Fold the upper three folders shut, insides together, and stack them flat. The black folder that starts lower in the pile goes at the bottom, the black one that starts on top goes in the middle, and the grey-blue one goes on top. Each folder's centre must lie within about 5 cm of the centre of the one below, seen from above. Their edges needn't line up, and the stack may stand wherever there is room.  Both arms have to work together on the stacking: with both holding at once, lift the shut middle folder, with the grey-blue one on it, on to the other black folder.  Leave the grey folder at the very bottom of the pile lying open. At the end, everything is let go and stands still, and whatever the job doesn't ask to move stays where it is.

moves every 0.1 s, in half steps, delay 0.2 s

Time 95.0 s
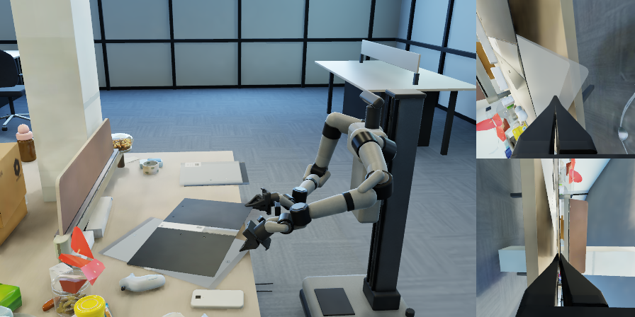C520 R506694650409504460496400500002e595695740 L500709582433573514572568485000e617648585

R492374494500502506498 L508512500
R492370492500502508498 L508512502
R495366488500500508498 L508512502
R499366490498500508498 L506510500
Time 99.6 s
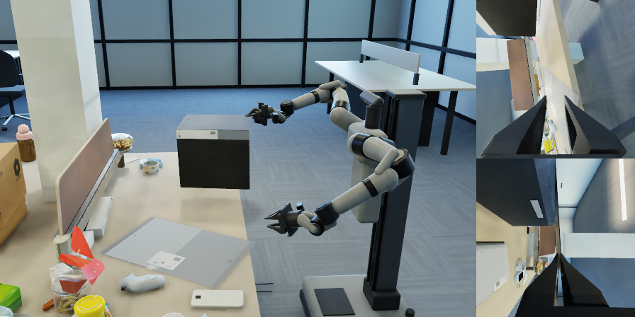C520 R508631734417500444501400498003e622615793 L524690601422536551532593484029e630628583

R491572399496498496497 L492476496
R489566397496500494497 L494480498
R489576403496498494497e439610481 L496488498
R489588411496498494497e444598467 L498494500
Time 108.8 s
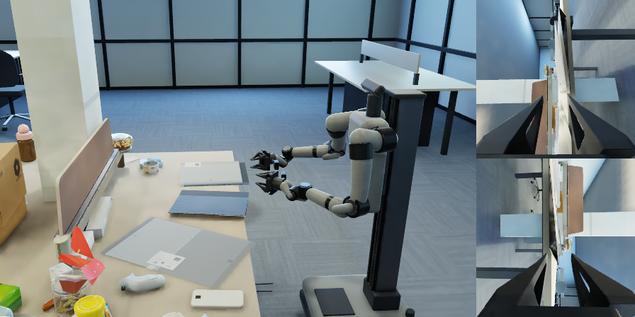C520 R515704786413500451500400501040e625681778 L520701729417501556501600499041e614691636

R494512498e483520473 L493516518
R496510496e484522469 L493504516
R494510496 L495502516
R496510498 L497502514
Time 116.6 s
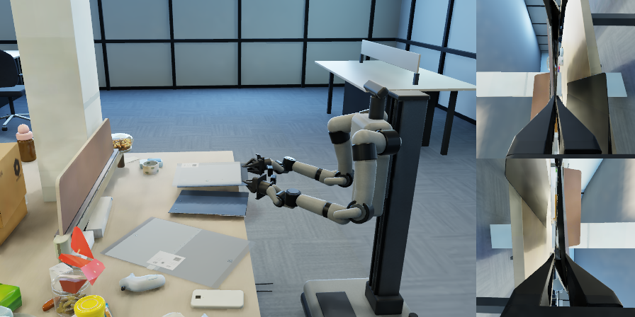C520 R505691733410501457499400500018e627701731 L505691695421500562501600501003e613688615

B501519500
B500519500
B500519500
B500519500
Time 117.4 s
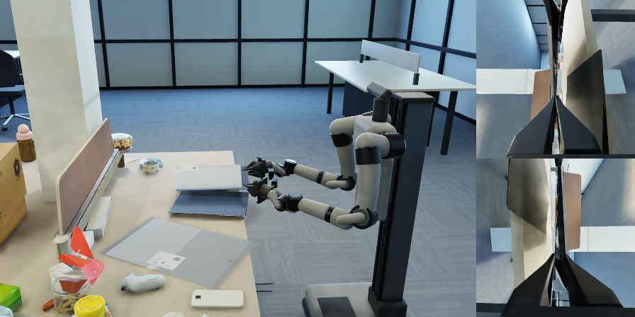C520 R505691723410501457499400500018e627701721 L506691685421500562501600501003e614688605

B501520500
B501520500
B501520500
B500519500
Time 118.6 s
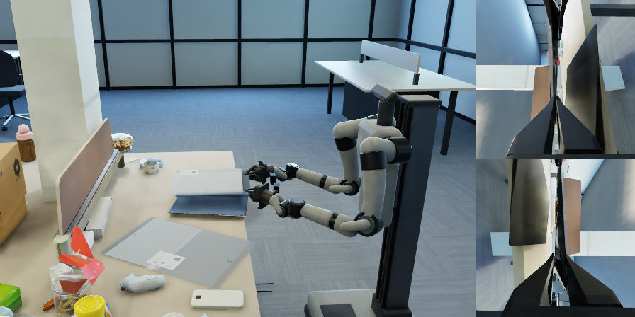C520 R506691711410501457499400500018e628701708 L506691673421500562501600501003e614688593

hold
R499504490500504500490 L496504492500502500498
R499506478 L495506482
R499514454500506500490 L492512462500506500498
R499520436500508500490 L489518447500508500498
R498522426498510500490 L487516439498510500498
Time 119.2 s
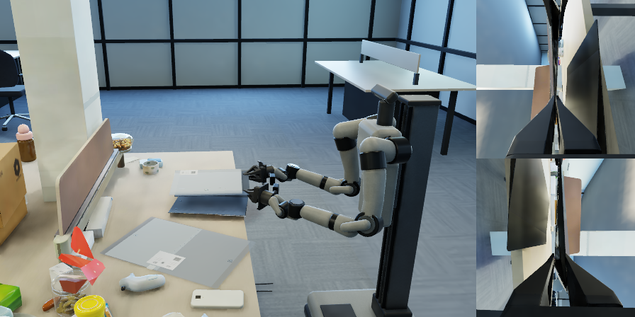C520 R505692708409501459499400499018e629701704 L505692669422500563501600501003e614686590

R500522428498510498490 L487516439498510500498
R501530446500508500490 L491522451500510500498
R502542464 L492528464500508500498e496502502
R503550484e510504507 L497536484e501516516
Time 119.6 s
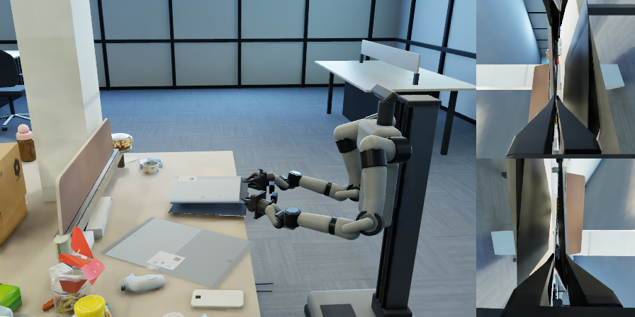C520 R504695694406501466499400499017e632702696 L502695656426500567500600500003e613684586

R502550494e507504512 L498538498
R504538502 L500528504
R502524500 L498514502
R502518500 L498508502e505516516
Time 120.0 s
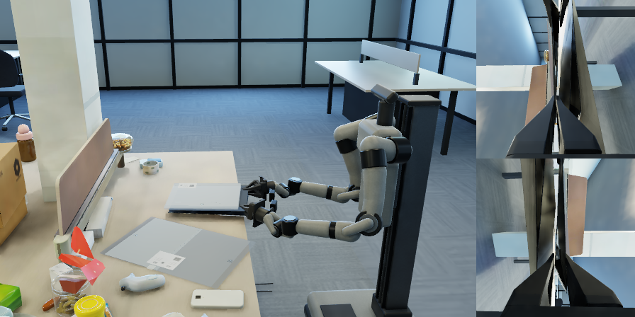C520 R504702691406500466500400500017e633703696 L502701653428501569500600499003e613684587

R502518500 L498508502e505514514
R502516500 L500510502
R502518498 L498508500
R502518498 L498508500
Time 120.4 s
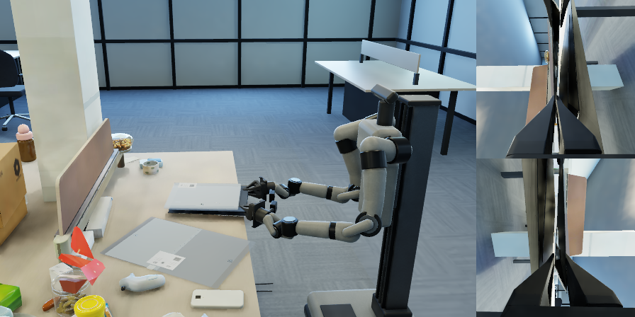C520 R504702692406499466501400500017e633703696 L502701654428500569499600500003e613685588

R502514500 L500508500
R502514498 L500506500
R502512498 L500506500
R500512500 L500506500
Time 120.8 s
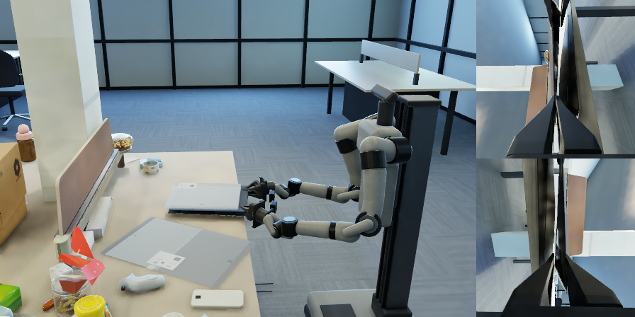C520 R504702692406499466501400500017e633703696 L502701654428500569500600500003e613686588

R500508500
R500508500
R502508500
R502506500
R500506500
R500506500
R500506500
R500506500
R500504500
R500506500
R500506500
R500504500
R500504500
R500504500500500494490 L500500500498500498514
R500502500503500490490 L500498502494500494506
R498496500505500484514 L498496502485500487520
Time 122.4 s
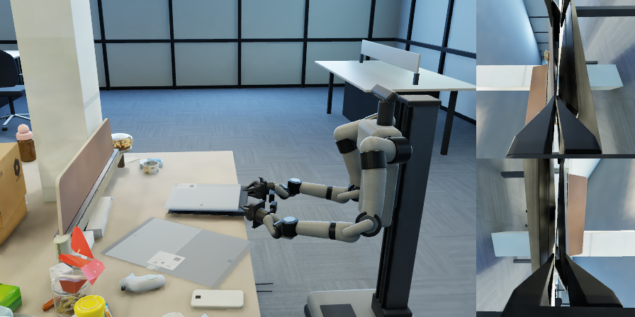C520 R504703692406501466499400499017e633703696 L501701654427500569500600501005e613685588

R498490498507500478508 L500492502479502483515
R496486496509500474524 L498488504475502481528
R494478496509500474517 L494486498473502480519
R490480495510500470522 L490488497469502478522
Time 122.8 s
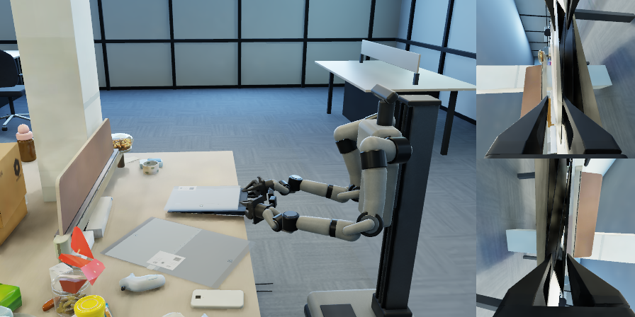C520 R504704691408519467482402493031e633702695 L501699656429515568513599492032e613684586

R486482495510500469513 L488490497469500476513e479478487
R486486493512500467519 L484488499467500474518e470476492
R486488495512500465513e459496512 L484490499467500474512
R488488495512500465519e455494514 L484492499465500474518
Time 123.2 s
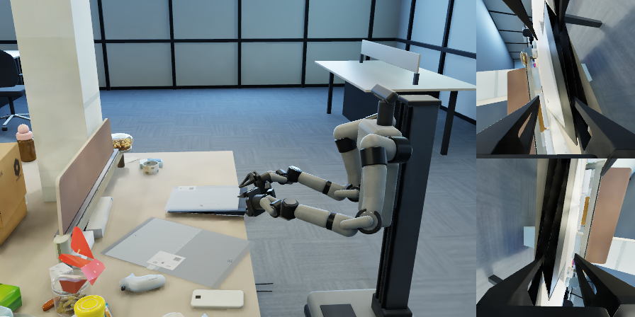C520 R502702691415543470460410485056e628702695 L500698658436541564532591473058e609679583

R490488495512498465513 L486492497467498476512
R502490498509500474512 L499494490475498483511
R512490499505500484507 L509494482485498489505
R528490502502500492500 L521492477490500497500
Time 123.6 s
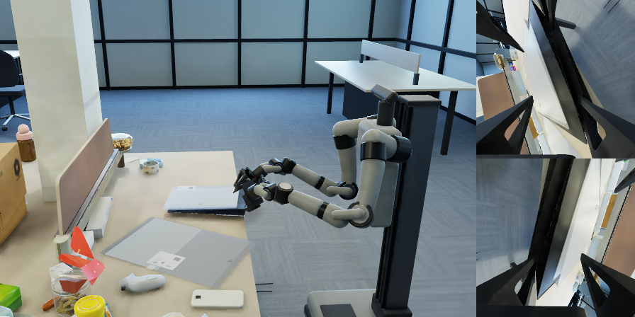C520 R500701690428565475439424478076e621700696 L499697659445564555547577457077e603675583

R538490506 L528492467492500502500
R537482520496500504500 L527488449496498504500
R530472534496498506500 L522484435498498506500
R519456555497500510500 L512470421500498508500
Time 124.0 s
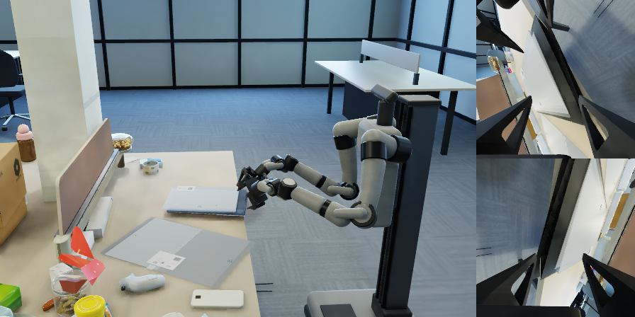C520 R506701690431568475436426477079e623701696 L506695657448565554548576456079e606673578

R511446561495498514500 L512460419501500510500
R508444565495498514500 L510456418501500512500
R505442560497498512500e490496543 L512460423501500510500
R502452538499498510500e492498536 L511474445500500508500
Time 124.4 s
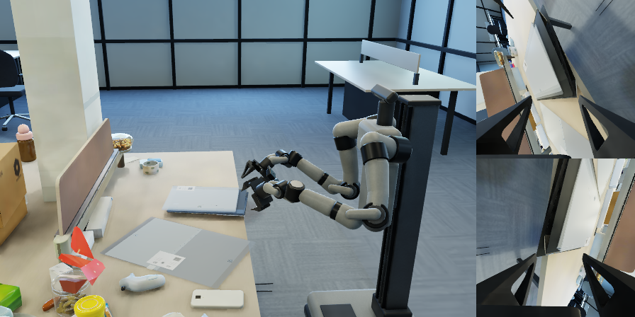C520 R509694704427563473440422480079e624701700 L508688642444561556545579460079e613669570

R503464524502498508500 L506484462498500506500
R502478508 L505492484e505480484
R500484498 L501492490496502504500e501484488
R500486498 L496492492494502504500
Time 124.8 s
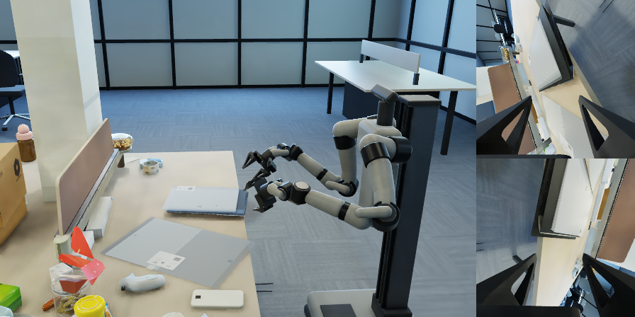C520 R510689711425560473443420480079e624700705 L510685634443558557545581462079e617666565

R500486498 L496492494496500506500
R500486498 L496492494496500506500
R500486496 L496492492496500504500
R500492498 L496496494
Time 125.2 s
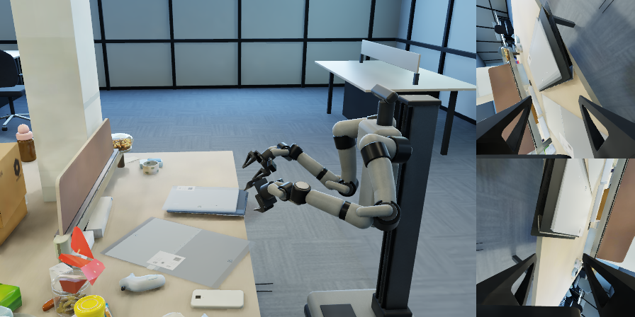C520 R510688711425560473444420480079e624700705 L510684634442558557544581462079e617665564

R500496498 L496498496
R500496500 L498500498
hold
hold
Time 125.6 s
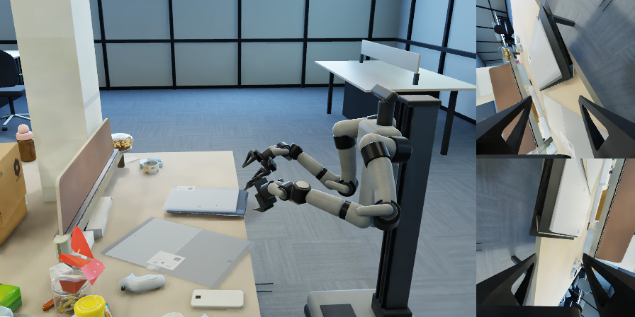C520 R510687710424559472444420480079e623700705 L510684634442559557543581461079e617664564

hold
hold
hold
hold
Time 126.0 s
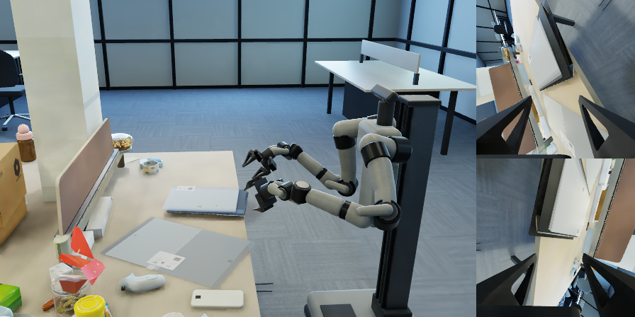C520 R510687711424559473444419480079e623700705 L510684633442559557543581461079e617664564

hold
hold
hold
hold
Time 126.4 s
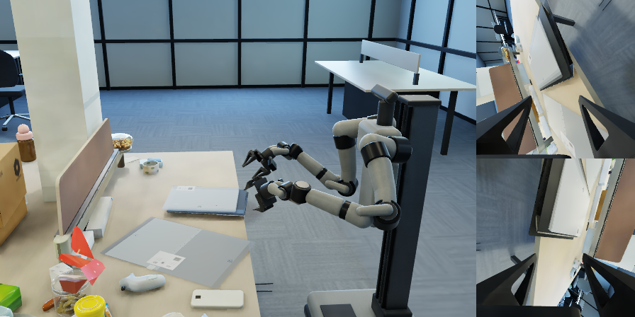C520 R510687710424559473444419480079e623700705 L510684633442559557543581460079e617664564

hold
hold
hold
hold
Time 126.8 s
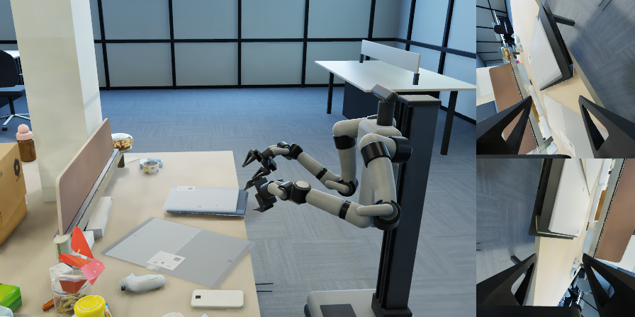C520 R510687710424559473444419480079e623700705 L510684633442559557543581460079e617664564

done
